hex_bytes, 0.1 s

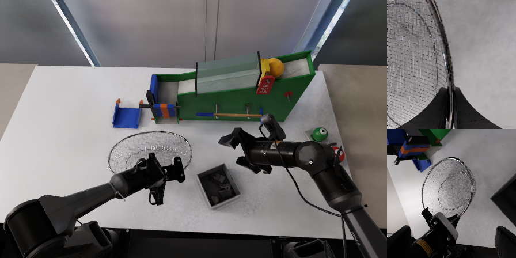R 94 593 237, -63 70 33, 59 71 -39, 82. L -140 786 207, -6 98 18, 20 19 -96, 7. Camera 875, -2 89 46, 100 2 0

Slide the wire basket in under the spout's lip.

8008008008008008002B68417D78567FB80C82AFFF
